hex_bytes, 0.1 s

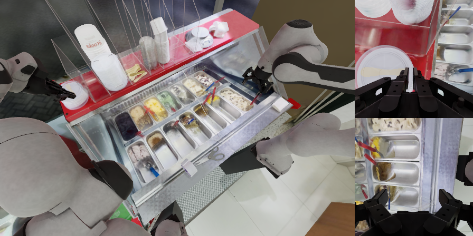R 401 580 468, 0 100 -1, 58 -1 -81, 85. L -472 477 351, 27 92 29, 68 4 -74, 7. Camera 888, 0 90 45, 100 0 0

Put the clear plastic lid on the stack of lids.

8008008008008008000048008008008117FD802BFD
